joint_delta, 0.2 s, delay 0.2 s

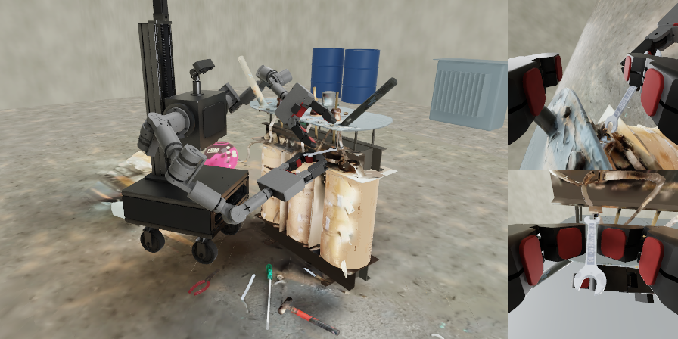R joints -27 54 -12 -55 -129 64 28, 675 -189 699, 52 78 34, -83 56 -3, 2. L joints -41 100 33 -56 61 -17 -148, 676 -203 804, 68 -66 -33, -53 -13 -83, 106. Camera 945 -1737 1199, -32 88 -34, 94 34 0

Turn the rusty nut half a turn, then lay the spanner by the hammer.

R499524497545492523528498 L506505498513496497513500
